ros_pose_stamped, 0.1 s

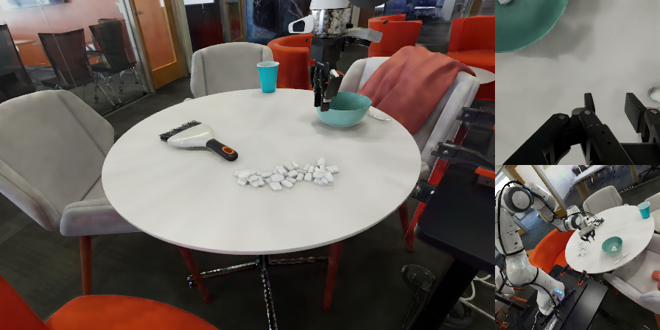R 504 24 115, -1 1 -100, -81 58 2, 37. Camera 184 625 371, 60 -58 -55, -73 -68 -7
pose: {position: {x: 0.5043, y: 0.0240, z: 0.1152}, orientation: {x: 0.456, y: -0.890, z: -0.007, w: 0.003}}
gripper: {position: 0.0365}

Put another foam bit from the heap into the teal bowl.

pose: {position: {x: 0.5026, y: 0.0608, z: 0.1122}, orientation: {x: 0.461, y: -0.887, z: 0.000, w: 0.000}}
gripper: {position: 0.0362}
